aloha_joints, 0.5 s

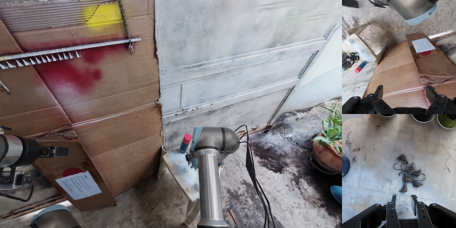R joints 87 -11 86 -162 -88 -134, 605 -195 43, -6 5 -100, -75 -66 2, 33. L joints 50 -147 114 -78 -71 -37, 259 375 865, 48 2 -88, -2 100 2, 88. Camera -40 -14 1371, 68 -1 -73, -2 -100 0
[0.877, -2.573, 1.990, -1.370, -1.242, -0.642, 1.00, 1.511, -0.184, 1.506, -2.830, -1.528, -2.344, 0.38]

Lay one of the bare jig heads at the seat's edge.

[0.877, -2.573, 1.990, -1.370, -1.242, -0.642, 1.00, 1.507, -0.122, 1.451, -2.835, -1.534, -2.338, 0.39]
